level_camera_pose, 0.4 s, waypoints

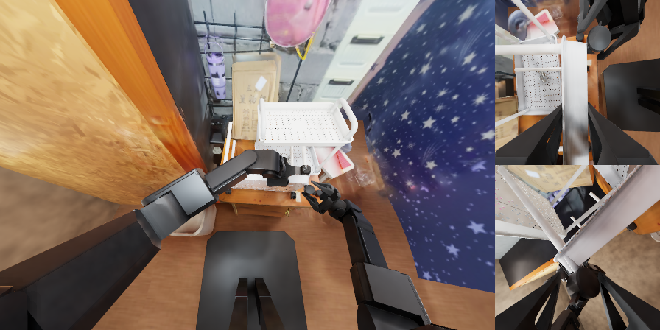R 243 520 192, -84 -15 53, -43 78 -46, 58. L 139 499 230, 44 89 13, -9 19 -98, 34. Base. Camera 721, 0 87 50, 100 0 0
R561630298416485553457578454058 L535625307544589513491519402034 B500500500

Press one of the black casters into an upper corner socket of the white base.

R562630294416484552457578455058 L535625307544589513491519402060
